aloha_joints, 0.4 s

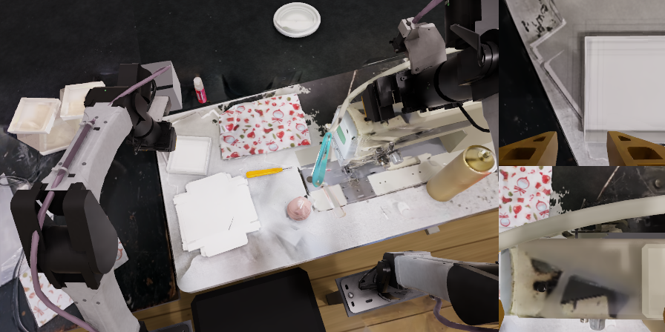R joints -13 77 97 -83 -6 -11, 278 -315 301, 47 0 -88, 1 -100 0, 94. L joints -15 121 102 -60 1 3, 436 148 85, 19 -6 -98, -32 -95 -1, 28. Camera 5 -2 780, 41 -5 -91, -25 -97 -5
[-0.269, 2.107, 1.784, -1.053, 0.013, 0.060, 0.30, -0.220, 1.349, 1.699, -1.444, -0.098, -0.199, 1.00]

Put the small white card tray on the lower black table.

[-0.275, 2.206, 1.699, -0.885, 0.014, 0.069, 0.25, -0.220, 1.349, 1.699, -1.444, -0.098, -0.199, 1.00]
